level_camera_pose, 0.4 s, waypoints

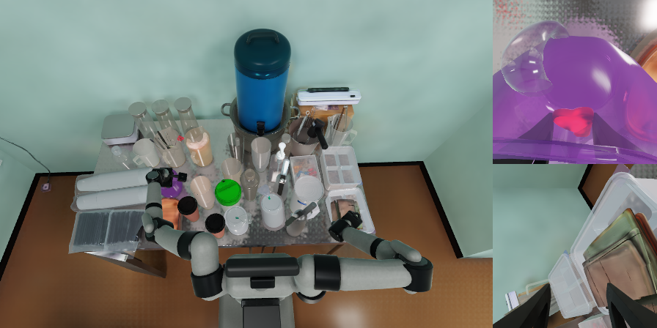R 446 1144 367, 64 56 53, -40 83 -38, 47. L -431 1280 604, -4 100 7, -1 7 -100, 33. Camera 1353, -2 87 49, 100 2 0
R611786342564556553460583462047 L392820401496600507499507400033

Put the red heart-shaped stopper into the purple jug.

R611786342564555553459583462048 L392821402496600508500508400048
